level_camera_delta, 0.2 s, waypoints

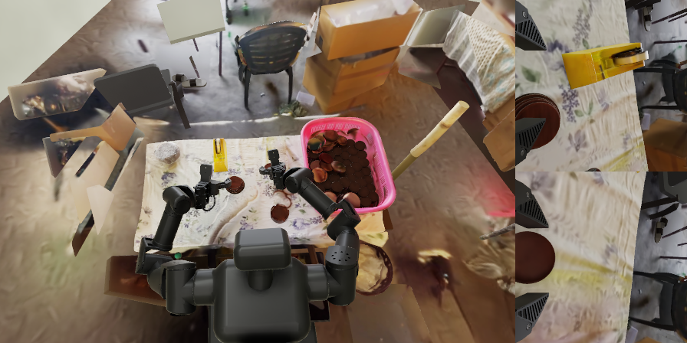R 62 1335 761, -18 74 64, 96 0 27, 80. L -192 1250 645, 14 74 66, 98 -1 -19, 82. Camera 1350, 0 88 48, 100 0 0

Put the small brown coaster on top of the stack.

R497501499500500500501 L441497487500499500501
